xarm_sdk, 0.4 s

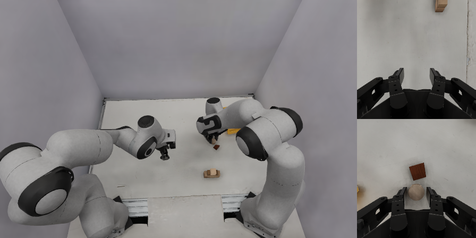R 427 -204 35, -22 -12 -97, -49 87 0, 37. L 288 89 172, 1 -22 -97, -100 -1 0, 50. Camera -151 49 1168, 55 -2 -84, -3 -100 1
right.set_servo_cartesian([426.9, -204.3, 34.6, 180.0, -14.7, -150.7])
right.set_gripper_position(371)
left.set_servo_cartesian([288.0, 89.4, 171.5, -179.7, -12.9, -89.5])
left.set_gripper_position(497)

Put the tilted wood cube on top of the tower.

right.set_servo_cartesian([427.4, -204.9, 36.5, 179.7, -15.1, -150.6])
right.set_gripper_position(1)
left.set_servo_cartesian([288.0, 89.4, 171.5, -179.8, -12.8, -89.5])
left.set_gripper_position(501)
